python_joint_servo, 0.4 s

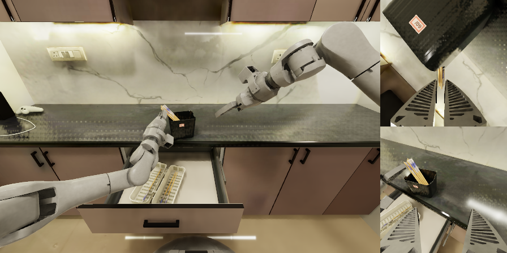R joints -4 -55 -41 -103 113 -74 -38, 510 -146 213, 61 34 -72, 49 -87 0, 119. L joints 29 43 75 -92 84 49 -20, 633 176 150, 99 -4 9, 9 69 -72, 18. Base. Camera -121 24 503, 86 0 -50, 1 -100 0
right.servo_j([-0.065, -0.953, -0.710, -1.798, 1.973, -1.298, -0.663])
right.gripper.move(0.119)
left.servo_j([0.505, 0.756, 1.303, -1.609, 1.465, 0.862, -0.355])
left.gripper.move(0.018)
base.move(0.000, 0.000, 0.000)

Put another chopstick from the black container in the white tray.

left.servo_j([0.489, 0.738, 1.303, -1.580, 1.461, 0.848, -0.354])
left.gripper.move(0.000)
